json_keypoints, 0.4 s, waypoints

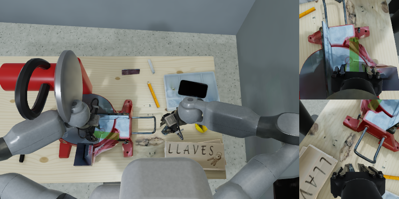R 367 -96 84, 0 28 -96, 87 48 14, 30. L 340 216 106, -2 -14 -99, -99 14 0, 54. Camera 50 -3 1294, 36 -2 -93, -2 -100 2
{"right": {"points": [366.9, -129.2, 199.6, 345.6, -107.9, 80.8, 388.9, -83.9, 87.9]}, "left": {"points": [343.0, 233.2, 224.3, 303.4, 221.5, 105.7, 377.0, 211.4, 105.4]}}

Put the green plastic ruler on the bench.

{"right": {"points": [366.9, -129.3, 199.5, 345.8, -107.9, 80.8, 388.8, -84.1, 87.8]}, "left": {"points": [343.0, 231.8, 219.8, 302.3, 220.2, 101.2, 378.0, 209.9, 100.8]}}
